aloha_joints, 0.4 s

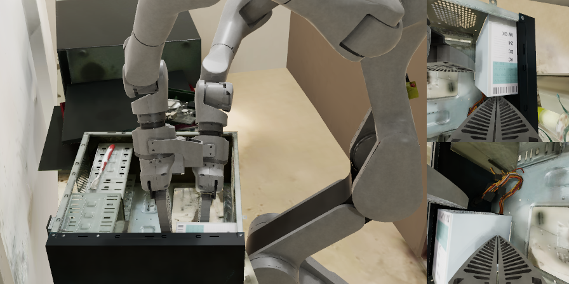R joints -10 -27 -99 -106 137 -14 -32, 165 241 77, -4 68 -73, 21 -71 -67, 0. L joints -53 19 160 -107 -10 -20 -54, 228 294 135, -17 38 -91, -15 90 41, 0. Base. Camera -10 1151 978, 13 -82 -56, -99 -16 0
[-0.933, 0.333, 2.789, -1.863, -0.176, -0.350, -0.948, 0.00, -0.180, -0.472, -1.725, -1.846, 2.385, -0.242, -0.567, 0.00, 0.000, 0.000, 0.000]

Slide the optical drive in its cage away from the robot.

[-1.015, 0.428, 2.816, -2.192, 0.050, 0.068, -0.854, 0.00, -0.105, -0.587, -1.711, -1.968, 2.437, -0.304, -0.626, 0.00, 0.000, 0.000, 0.000]
